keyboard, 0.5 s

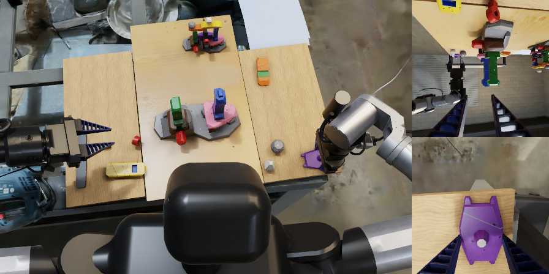R 342 1046 304, 8 100 0, 10 -1 -99, 58. L -230 884 310, 85 46 26, -29 0 96, 36. Camera 1063, 1 94 33, 100 -1 0

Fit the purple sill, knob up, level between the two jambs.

R> a43 r75 w13 k1 q1 j5 x10
